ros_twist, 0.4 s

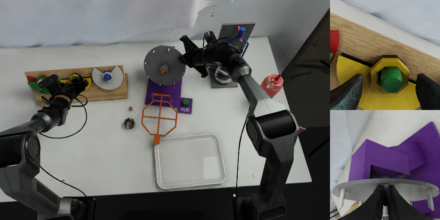R 521 -81 185, 48 52 -70, -48 -51 -71, 5. L 471 349 114, 87 3 -49, 23 -90 36, 57. Camera -5 -8 871, 42 0 -91, -2 -100 -1

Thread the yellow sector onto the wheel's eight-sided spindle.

right_twist: {linear: {x: 0.000, y: 0.000, z: 0.000}, angular: {x: 0.00, y: 0.00, z: 0.00}}
right_gripper: {position: 0.000}
left_twist: {linear: {x: 0.015, y: 0.002, z: -0.005}, angular: {x: 0.02, y: -0.02, z: -0.01}}
left_gripper: {position: 0.058}
